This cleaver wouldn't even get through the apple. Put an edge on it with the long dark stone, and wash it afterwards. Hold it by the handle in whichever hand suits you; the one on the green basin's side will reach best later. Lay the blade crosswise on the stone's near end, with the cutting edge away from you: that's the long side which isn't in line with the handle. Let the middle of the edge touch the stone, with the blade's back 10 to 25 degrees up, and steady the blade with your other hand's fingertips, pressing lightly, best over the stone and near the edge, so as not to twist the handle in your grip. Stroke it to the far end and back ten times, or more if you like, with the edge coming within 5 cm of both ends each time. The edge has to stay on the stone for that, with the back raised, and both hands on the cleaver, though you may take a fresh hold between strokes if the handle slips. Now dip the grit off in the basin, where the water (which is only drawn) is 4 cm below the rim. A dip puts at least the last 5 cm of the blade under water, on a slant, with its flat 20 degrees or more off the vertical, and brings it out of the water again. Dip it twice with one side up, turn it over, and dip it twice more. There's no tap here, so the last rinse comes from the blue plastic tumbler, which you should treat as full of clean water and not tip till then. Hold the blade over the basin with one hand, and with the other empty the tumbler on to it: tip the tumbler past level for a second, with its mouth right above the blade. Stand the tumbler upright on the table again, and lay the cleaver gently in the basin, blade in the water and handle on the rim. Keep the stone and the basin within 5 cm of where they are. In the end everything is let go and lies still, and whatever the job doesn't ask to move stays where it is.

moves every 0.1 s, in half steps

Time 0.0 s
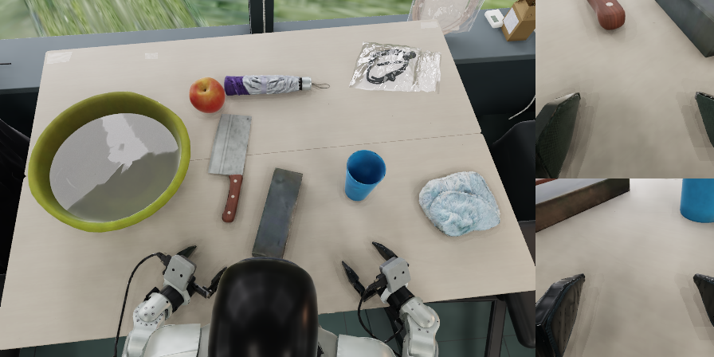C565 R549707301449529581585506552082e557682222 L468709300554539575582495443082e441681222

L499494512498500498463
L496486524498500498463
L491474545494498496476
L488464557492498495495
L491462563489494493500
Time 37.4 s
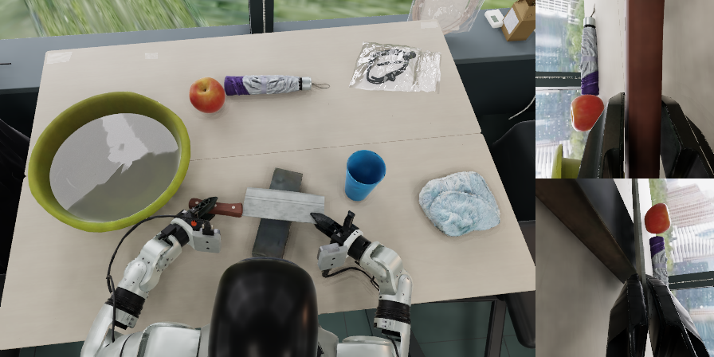C565 R523699318429523566505407538004e553692247 L470701328559532574497593462019e427680252

R482500421 L482490421
R482498421 L482488423
R480500421 L482488423
R480498421 L482488425
R480500421 L482490425
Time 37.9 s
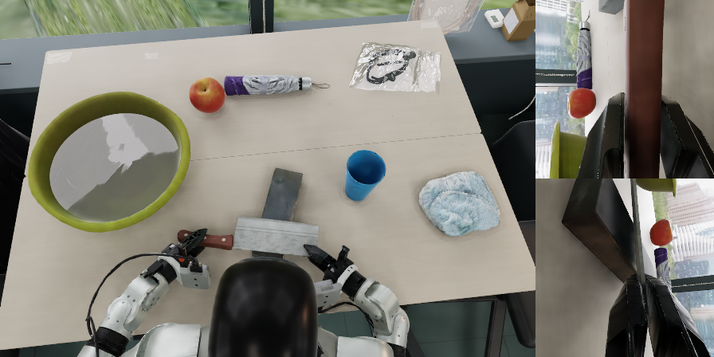C565 R518698300429523566505408538004e547691230 L465702310558532574497592462019e425673235

R480500421 L482490425
R480502421 L482492423
R494500476 L496492480
R509500533 L511492539
R520502573 L520496575
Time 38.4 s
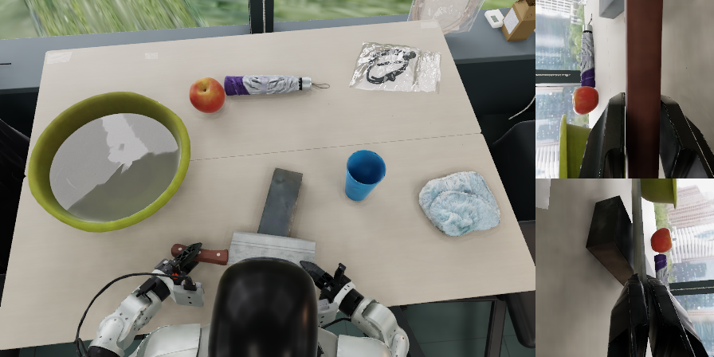C565 R517698295429523566503407536002e545690224 L464700305559531575496593464018e426670230

R522506577 L522500575
R522506577 L522502573
R524506576 L522502573
R524508578 L522502573
R524508578 L522502575
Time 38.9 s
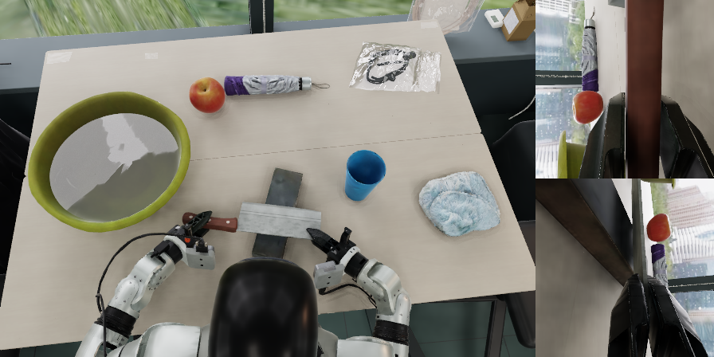C565 R521698313428523566503407537002e552692241 L468700323558532575496593463018e426678246

R524508578 L522502575
R526508578 L524502574
R526506578 L524500576
R510508521 L507502517
R495510464 L493502460
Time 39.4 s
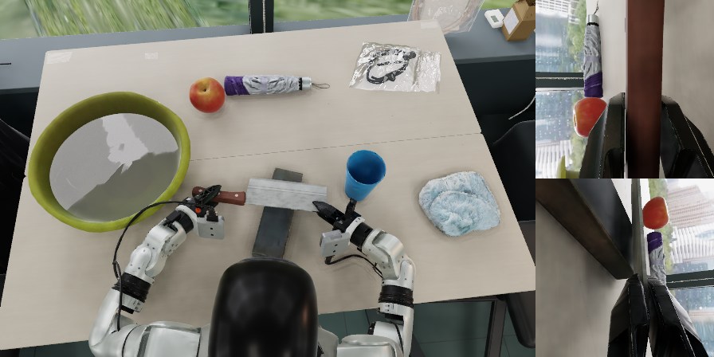C565 R524698325428523566504407537003e555690253 L472701335559532575496593463018e429682258

R484504427 L484496425
R482502423 L482494421
R482500421 L482492421
R482500421 L482490423
R482500421 L482490425
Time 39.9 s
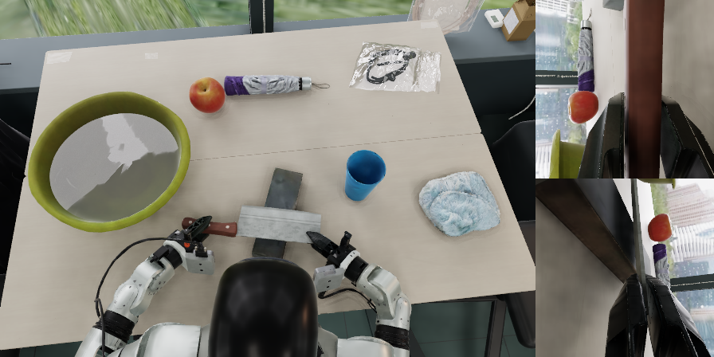C565 R520698309429523566505408538004e551692238 L468702319559532574497592462019e425677243

R480500421 L480490423
R480502421 L480490423
R480502421 L480492425
R480502419 L482492425
R496502476 L496494480
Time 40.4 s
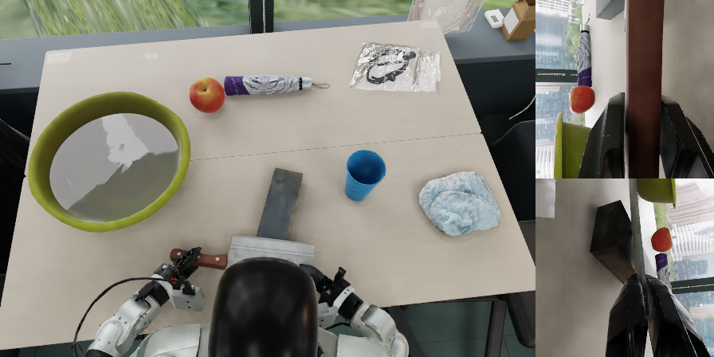C565 R516698291429523567505407537003e545688222 L463701301558532575497593463018e425667229

R509502533 L511494537
R520504573 L520498573
R522506577 L520502575
R524506576 L522502575
R524506576 L522502575
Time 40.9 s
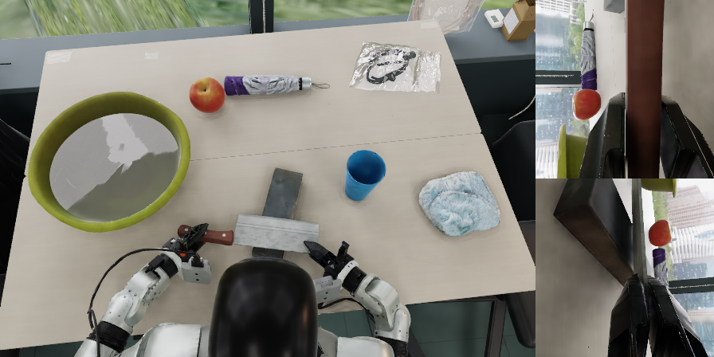C565 R519698306429524566503407536002e550691234 L467700316558532575496593464018e425675240

R524506578 L522502575
R524506578 L522502575
R524506578 L522502575
R524506578 L522502575
R526506580 L522502575
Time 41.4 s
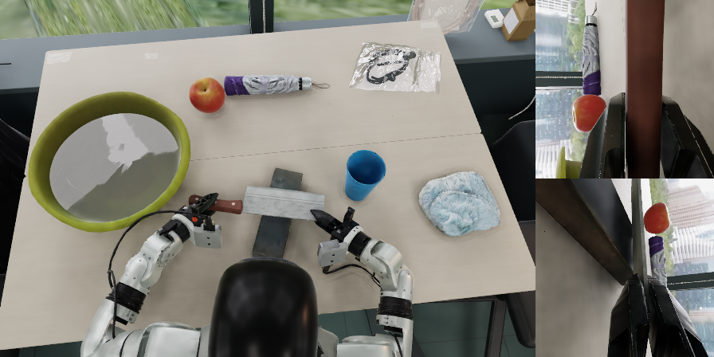C565 R523698323428524566503407537002e555691249 L471700334558532575496593463018e427681255

R512508521 L507502517
R497510464 L493502460
R486504427 L484496425
R484502423 L482494421
R482500423 L482492421
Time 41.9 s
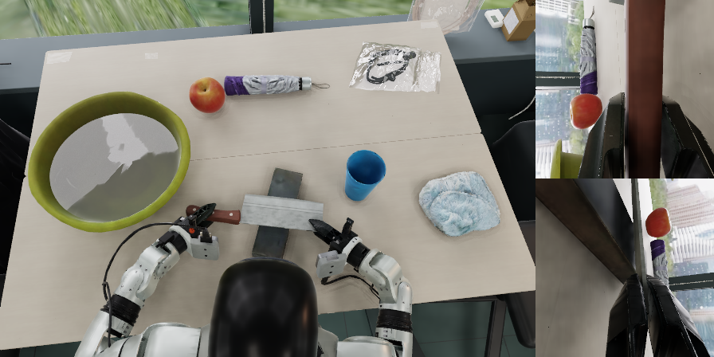C565 R522698314428523566505407537004e553691243 L469701324559532574497593462018e426678249

R482500423 L480492423
R482500423 L480490423
R482502421 L482490423
R482502421 L482490425
R482502421 L480492425
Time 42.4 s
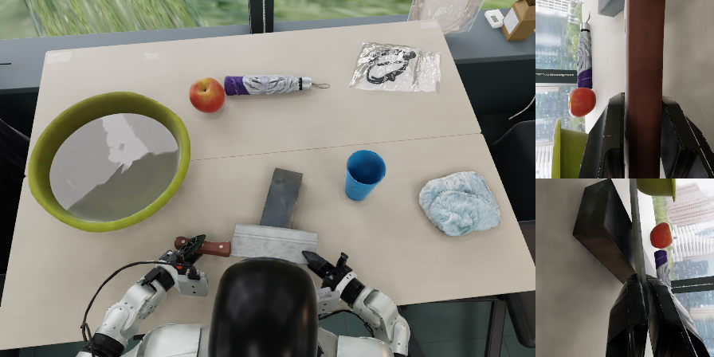C565 R517698297429523566506408538003e548690227 L465701306559532574498593462018e424670234

R480502421 L480494423
R494502476 L494494480
R511504533 L511494537
R519506567 L519498569
R516506547 L512502545
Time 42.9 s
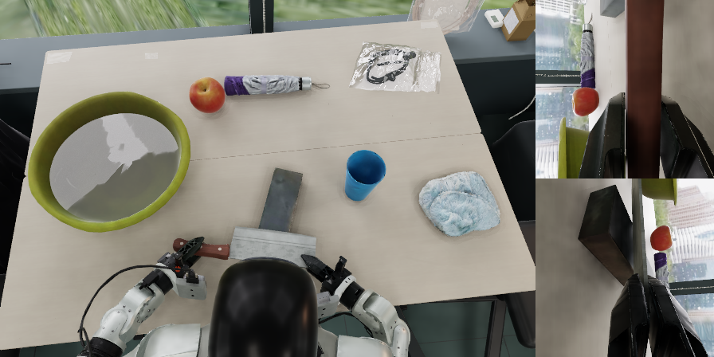C565 R517698298429523566503407536002e548690226 L465701308559531575496593464018e424670233

R513506537 L511502535
R513506535 L511500533
R513506539 L511502535
R510506531 L508502529
R510506525 L508502521
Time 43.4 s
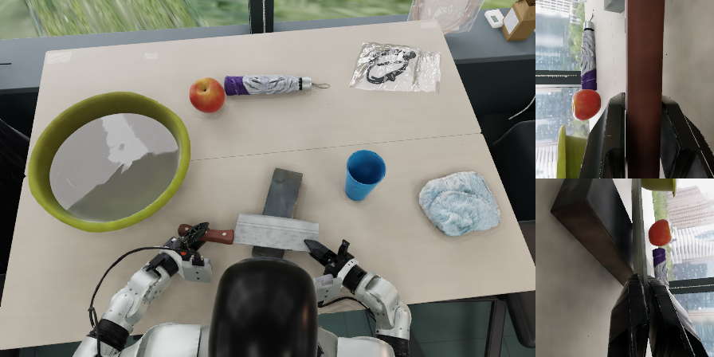C565 R519698305428523566503407537002e551691233 L467701315558531575497593464018e424674240

R510506519 L505502518
R509506517 L505500516
R507506517 L505500516
R507504517 L505500516
R507506517 L505502514
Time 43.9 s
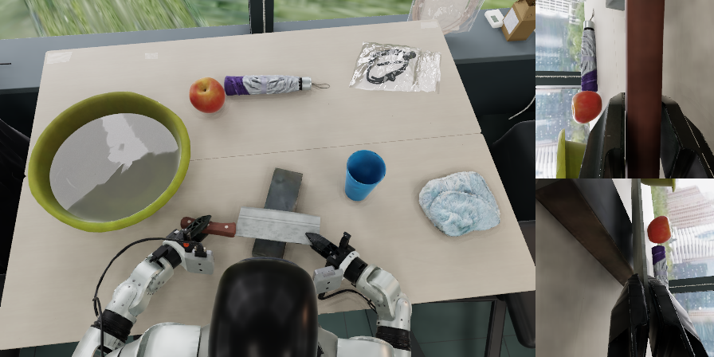C565 R520698309428523566503407537002e552692237 L468701319559532575496593463018e424676243

R507504511 L505502508
R506506506
R504506504
R504506504
R504506502
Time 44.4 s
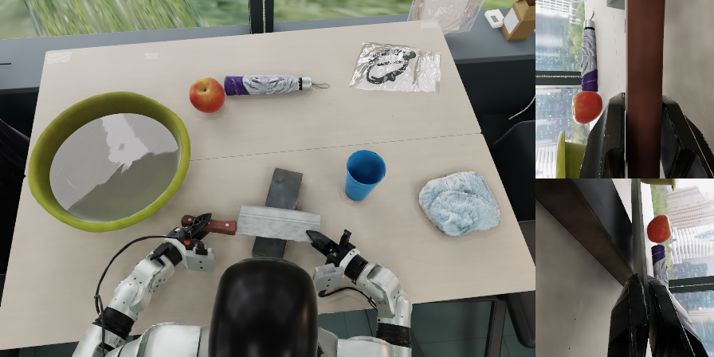C565 R520698310428523566504407537002e553691239 L468701320559532575496593463018e425677245

R504506502
R504506502
R504506502
R504504502
R512504531 L508500527
R519504561 L517498557
R524504578 L522498575
R524506578 L522500575
R526506576 L522500575
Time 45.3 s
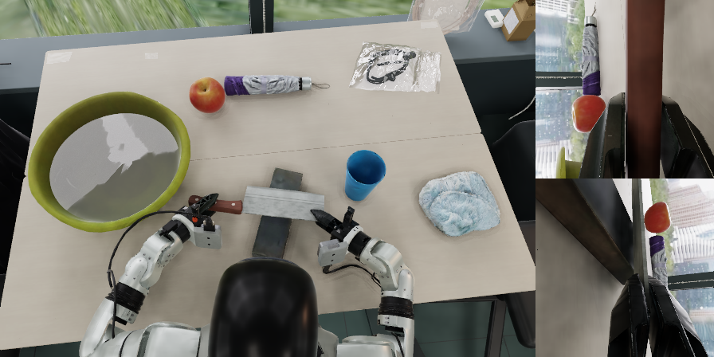C565 R524698324429524566503407537002e555691249 L471700333558533574496593463018e427680255

R510508519 L507502517
R495508462 L491502461
R484504425 L482496427
R482502421 L480494423
R480500419 L480492423
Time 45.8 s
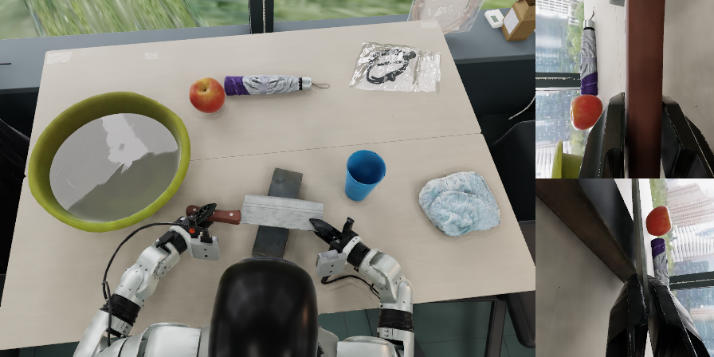C565 R522699315429523566505407538004e554691243 L470701324559532574497593462018e426678249

R480500419 L480492423
R480500419 L480492423
R480502419 L480490425
R479502417 L478492425
R479502417 L478492425
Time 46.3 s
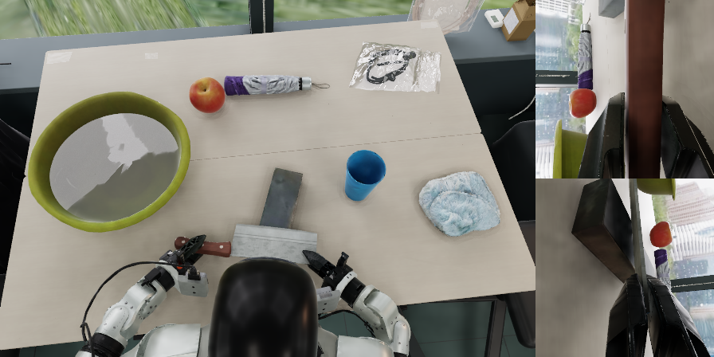C565 R517698297429523567506408538004e549690227 L465701306559532574497593462019e424670234

R479502417 L478494423
R492502475 L495494482
R508502531 L509494539
R518502571 L520498575
R520502575 L518502575
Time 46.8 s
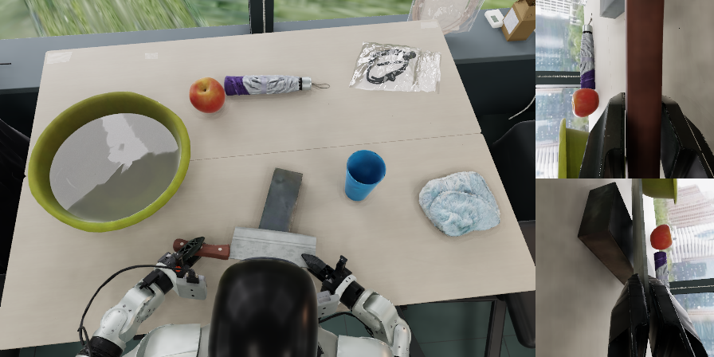C565 R518698299429524566503407536002e549689227 L465700309559531575496593464018e424670234

R522504575 L520502575
R522504575 L520502575
R522504577 L520502577
R522504577 L520502577
R522504577 L520502577
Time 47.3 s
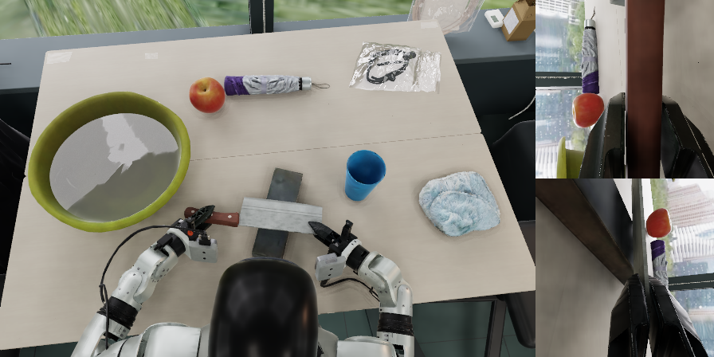C565 R522698315429524566503407537002e555691243 L469700325559532574496593463018e425678249

R522504577 L520502575
R524504576 L520502575
R510506519 L508500519
R495508462 L491502463
R482504425 L482496427
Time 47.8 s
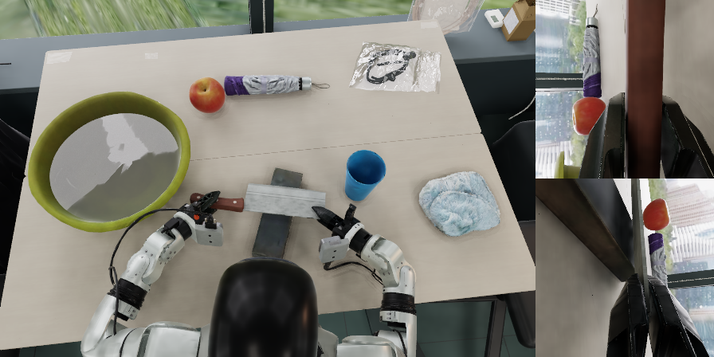C565 R524698322429523566505407537003e556690250 L471701331559532574497593463018e427680256

R480502419 L480494423
R480500419 L480492423
R480502419 L480494421
R480502419 L480492423
R479500417 L480490425
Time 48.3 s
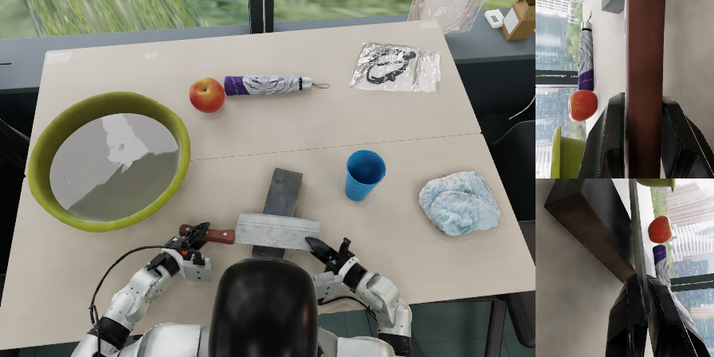C565 R519698304429523567506408538004e552690232 L467701313559532574498593462019e424672239

R479500417 L480492425
R479502417 L480494425
R479502417 L480494425
R492502475 L494494480
R507502532 L509494537
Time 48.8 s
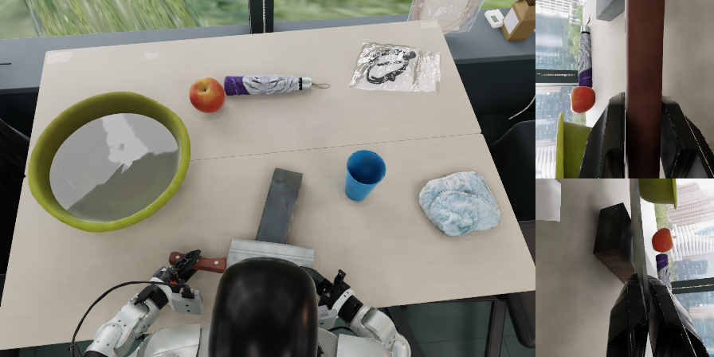C565 R516698292429523567504407537003e547687221 L463701301559531575497593463018e425665229

R517502569 L518498573
R520502575 L520502575
R522502575 L520502575
R522504575 L520502575
R522504575 L520502575
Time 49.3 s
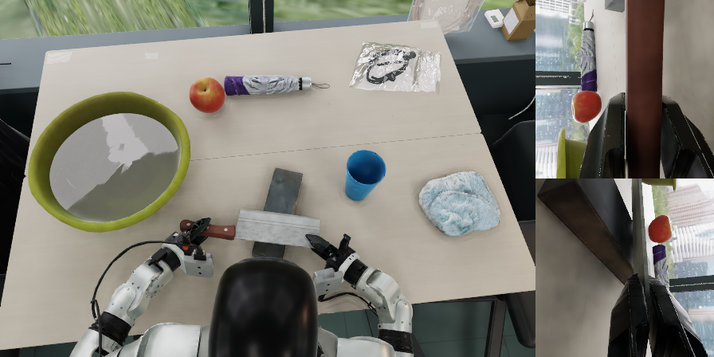C565 R520698309429524566503407537002e554690237 L468700319559532574496593463018e424675244

R522504577 L520502577
R522504577 L520502577
R522504577 L522502577
R524504576 L522502575
R510506519 L507502517
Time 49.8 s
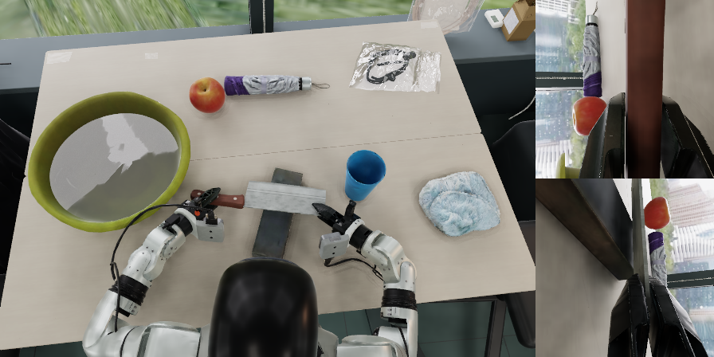C565 R524698326429524566504407537002e557689252 L472701336558532575496593463018e428680258

R493508460 L491502461
R482504425 L482496427
R480502421 L480494423
R480502419 L480494423
R479502417 L480492423
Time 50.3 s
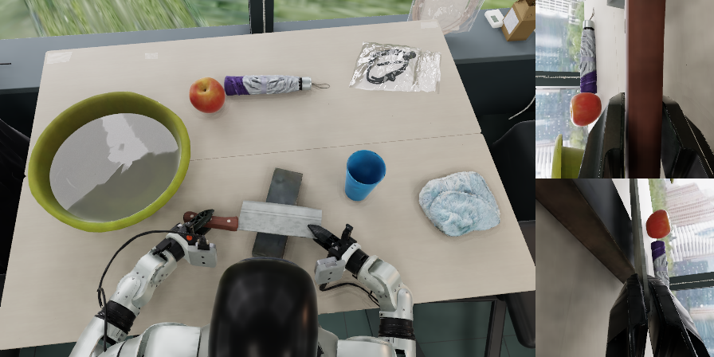C565 R521698311429523566506408538003e555690239 L468701321559532574497593463018e424675246

R480500419 L480492423
R479500417 L480492423
R479502417 L480492423
R479502417 L480494423
R479502417 L480494423
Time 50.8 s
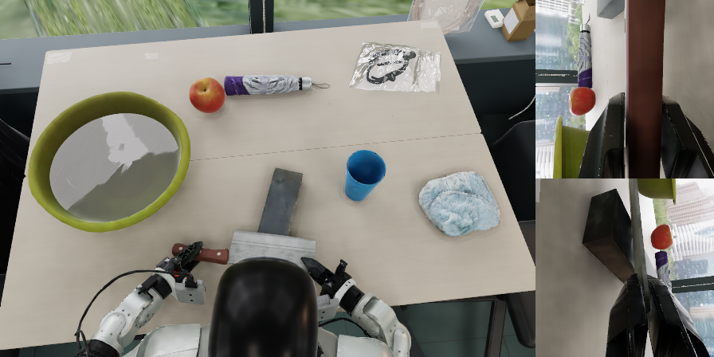C565 R516698294429523567506408538003e550688224 L464701303559532574497593463018e423667232

R494502476 L495494482
R508502531 L509494539
R520502571 L520498573
R520502575 L520502575
R522504575 L520502575
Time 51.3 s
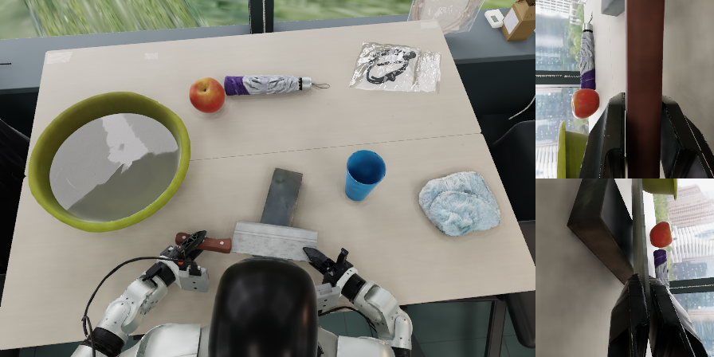C565 R519698303429524566503407536002e552689230 L466701312559531575496593464018e423671238

R522504575 L520502577
R522504575 L520502575
R522504577 L520502577
R522502577 L520502577
R522504577 L520502575
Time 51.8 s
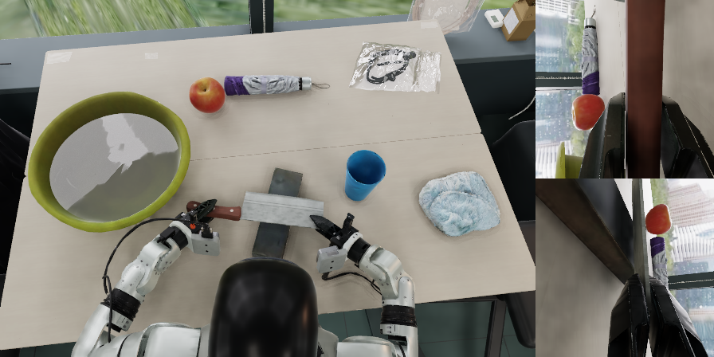C565 R523698320429524566503407537002e557690246 L471701330559532574496593463018e425678253

R522504577 L520502575
R507506517 L505502518
R493508460 L493504462
R482502423 L482496425
R480502419 L480496421
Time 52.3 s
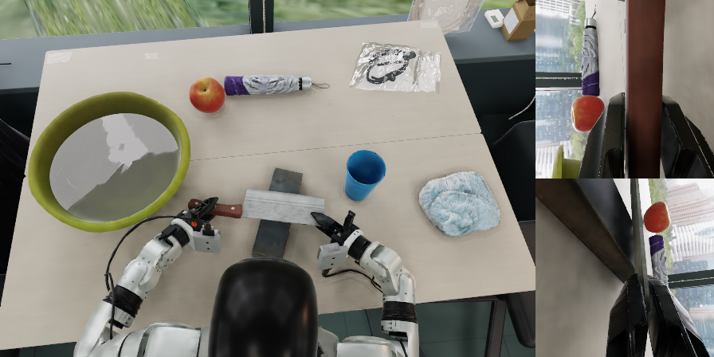C565 R523698318429523566505407537003e557690246 L470701328559532574497593463018e426678253

R480500419 L480494423
R480500419 L480492425
R480502419 L480492425
R480502425 L482492429
R483502435 L485492439
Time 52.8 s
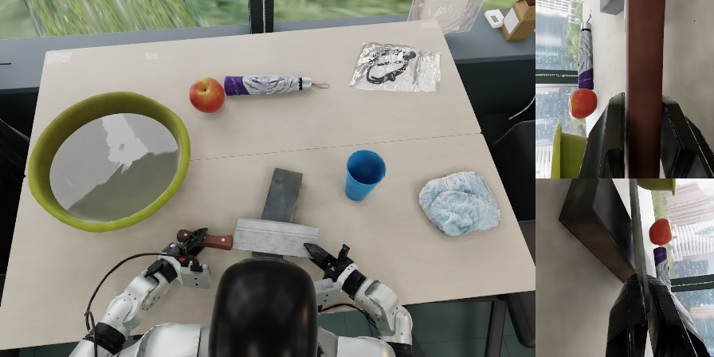C565 R518698302429523567506408538004e553689229 L466701311559532575497593462018e423670238

R486502445 L488492451
R491502465 L494494470
R494502470 L494498476
R494504470 L494500476
R493504468 L494500472
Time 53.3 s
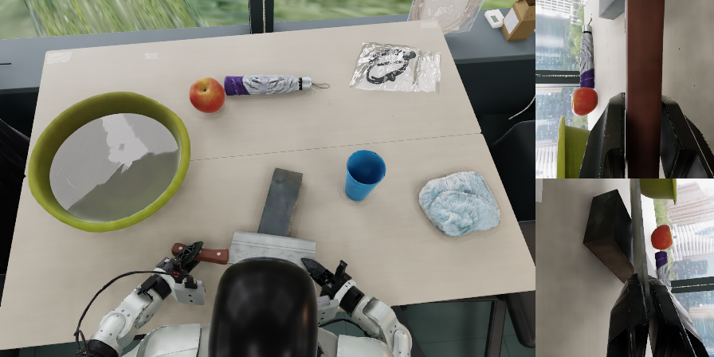C565 R517698294429523567505407537003e550687222 L464701304559531575497593464018e423666231

R494504472 L494500476
R494504476 L494500480
R494504478 L495500482
R494504478 L495500482
R494502476 L494500480
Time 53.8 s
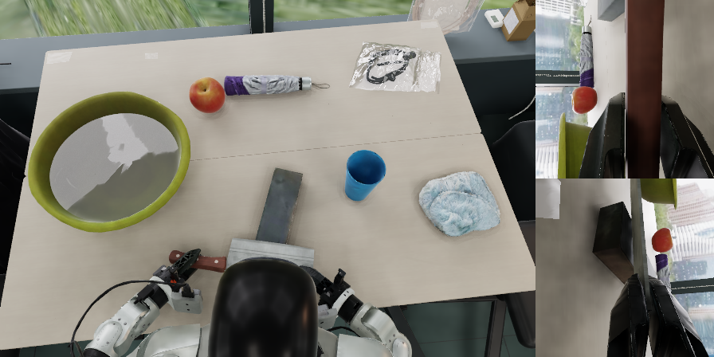C565 R516698291429523567505407537003e548685219 L463701300559531575497593464018e424663228

R495502482 L497500486
R497502488 L497502492
R497504492
R497504492
R497504492
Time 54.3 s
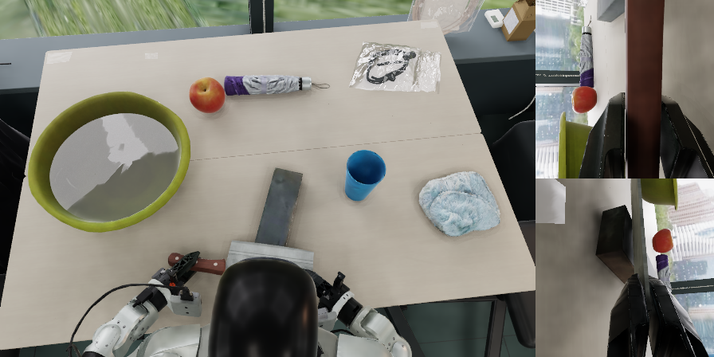C565 R515698290429523567504407537003e548685218 L463701299559531575497593464018e424663228

R498502494
R500502494
R500502496
R500502496
R500502496
R500500496500500500531
R500498498500500500531 L500500500
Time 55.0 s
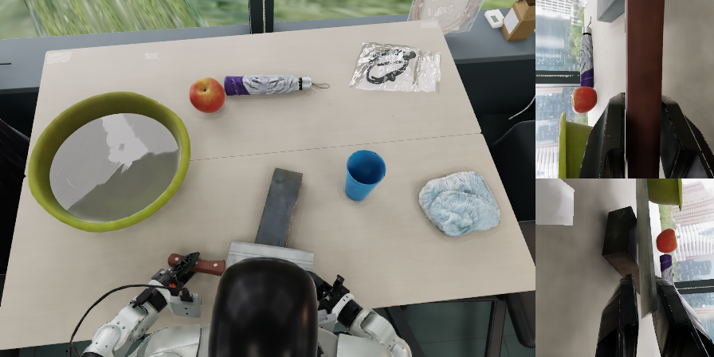C565 R515700288430526566503408539020e547684217 L463701298559531575497593464018e424662227

R504492498502500502522
R508482501506500504500 L500498500
R524478494506500504500
R535478487506500504500 L500496500
R549476480506502504500 L500482502
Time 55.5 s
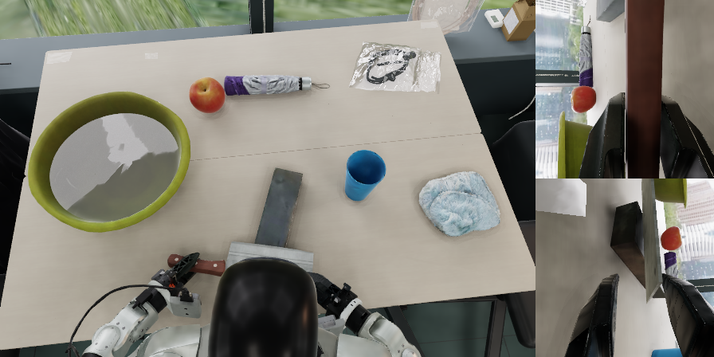C565 R520700285430528565502409541032e550681215 L462701298559532574497593463018e424662227

R555474480508502505500 L500468502
R558474491505506512540 L506450526508502505490
R558474501503512518540 L512434549519504509490
R546478520500520526536 L518426571529504510490
R535480535496524530516 L520424579533504509490
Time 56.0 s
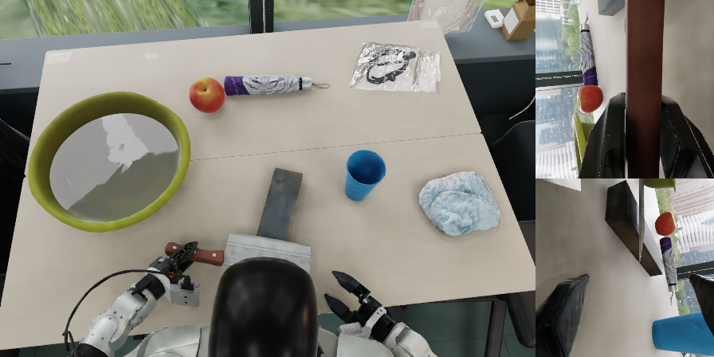C565 R531698283432523569513411543078e555677214 L462695305556536575486593466018e422660231

R528484544495524533506 L524424578535508509490
R524486546493524533500 L524428574533508509490
R524488546493526533500 L522432573531508510490
R524488546493526533500 L520432573531506510490
R526490548493526533500 L518432573531506512490
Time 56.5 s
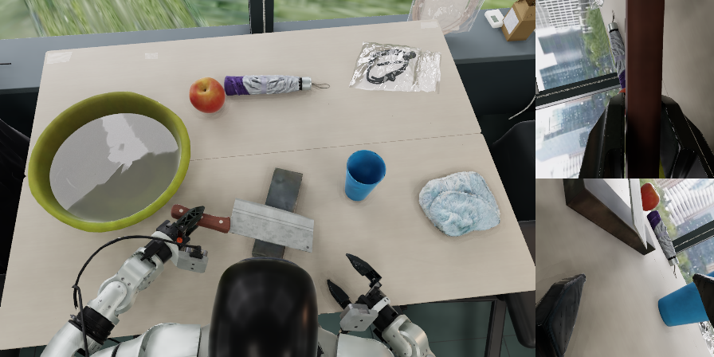C565 R535697291440516579539421546081e556679216 L466684320557530577472594484018e419662245

R526490548493526533500 L518432573531506512490
R526490546493526533500 L518430573531506512490
R524488546493526533500 L516430571529506514490
R526488546493526533500 L511426567527506518490
R524488546492526531500 L509424565528504522490
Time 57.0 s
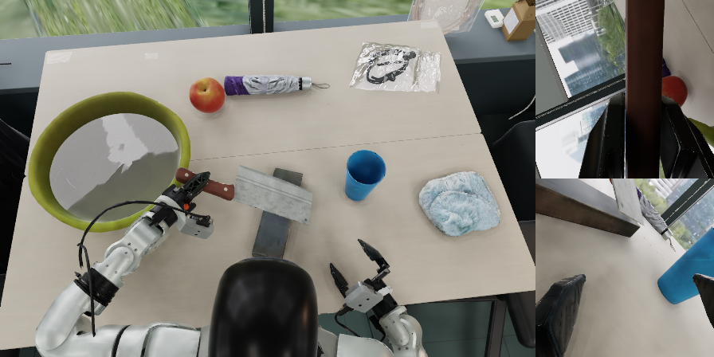C565 R539698299451512586562435545081e555681218 L469674334556527578459591498018e419661259

R524488546492526531500 L507418562526504526490
R524488546492526531500 L505412558526502528490
R524488546492526531500 L500408552523500532490
R524488546492526531500 L498404546523498534490
R526488546494526531500 L493398539519496539490
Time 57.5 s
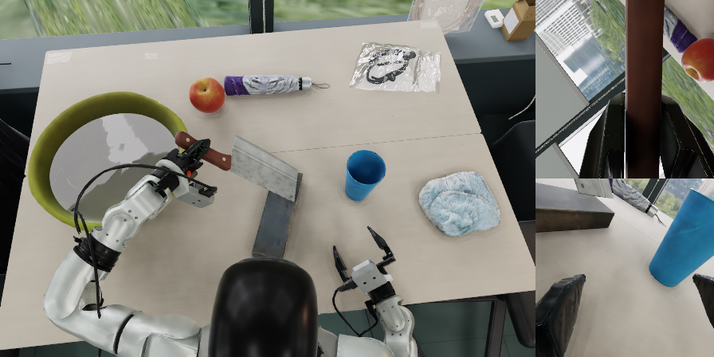C565 R544698308465512593583457536081e553685222 L469660346548533581434575508018e422655272

R526488546494526531500 L491396533517494539490
R526488544492526531500 L486394525513492539490
R524488544492526531500 L485398517511490539490
R524488544492526531500 L481402510509488541490
R526488544492526529500 L482404505507488542490
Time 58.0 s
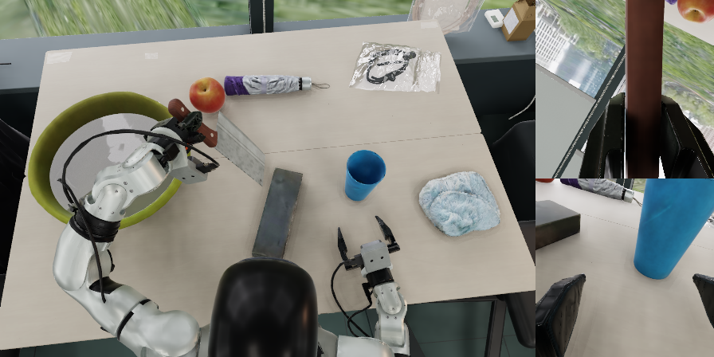C565 R548699316479514597595481523081e551689227 L466643350528544585412547505018e428645282

R526488544492526529500 L478404502505486542490
R528488544492526529500 L478406500505486540490
R523488536494522525500 L476410498503486540490
R520488528495518518500 L480412496503486540490
R514488519499512508500 L476422498503486540490
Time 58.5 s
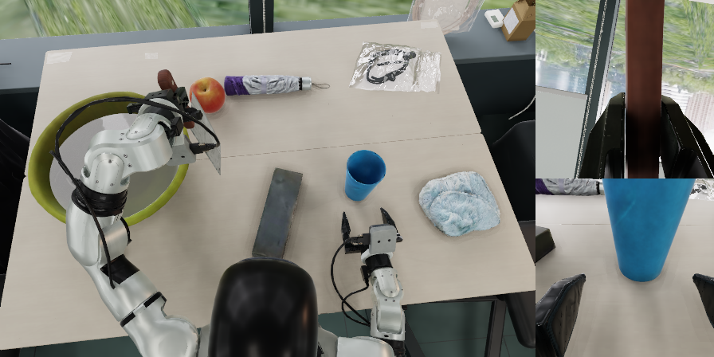C565 R552699323490520597599500510081e550691232 L462627351502550586401515494018e438632288

R509484513502508502500 L476432498501486542490
R507482509504504500500 L472452500501486542490
R505480510506504500500 L474464502499488542490
R505480510508504497500 L472484504499490544490
R505478510508504497500 L472494504499490544490e511478491
